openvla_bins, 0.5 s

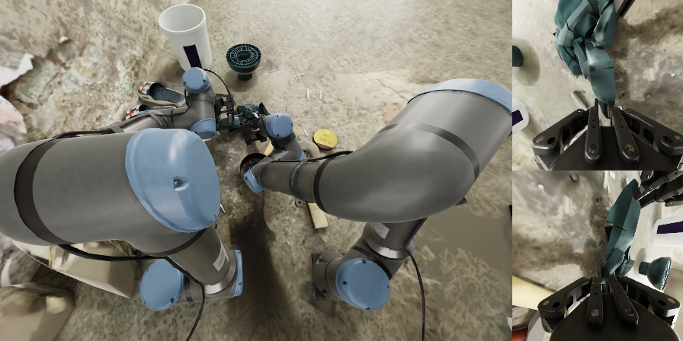R -7 -196 849, -26 -20 94, -32 -91 -28, 9. L -175 -220 840, 0 13 99, 3 99 -13, 18. Camera 769, 0 -40 -92

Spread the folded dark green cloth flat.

127 129 128 129 130 124 1 126 130 128 127 128 125 0
